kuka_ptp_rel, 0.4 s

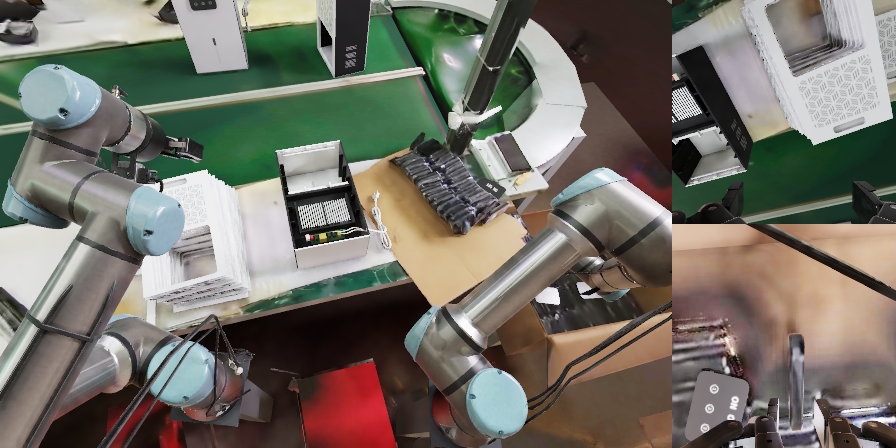R joints 41 -33 97 -154 -90 30, 512 -685 -217, -1 0 -100, 98 20 -1, 33. L joints 72 -126 113 -104 -82 -15, 376 360 412, 47 -1 -89, 2 100 0, 88. Camera -91 6 1000, 50 3 -87, 9 -100 1

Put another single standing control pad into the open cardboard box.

R: PTP_REL {A1 0.49, A2 -0.88, A3 -0.20, A4 1.05, A5 0.00, A6 -0.21}
R: GRIP(33.1)
